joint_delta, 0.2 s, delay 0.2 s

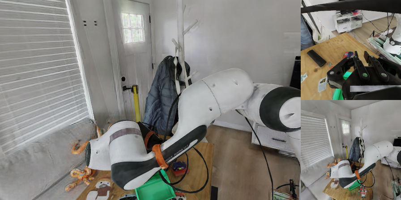R joints 8 27 25 -88 -41 58 -27, 477 74 134, -40 -79 -45, -88 47 -3, 26. Camera 250 569 597, 50 -79 -36, -86 -51 -6

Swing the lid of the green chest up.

R490359548289418668393501
